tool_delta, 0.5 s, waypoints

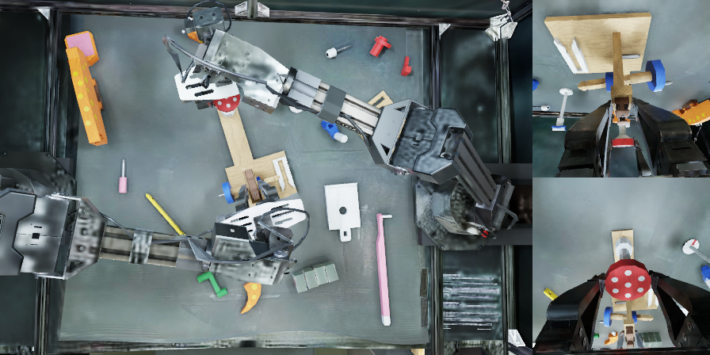R -34 707 190, -1 100 1, 97 0 25, 51. L 18 733 19, -13 86 49, -96 2 -29, 22. Camera 846, 6 100 5, 100 -6 0

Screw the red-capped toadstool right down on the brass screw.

R500498512499499601497 L501501506498501499478
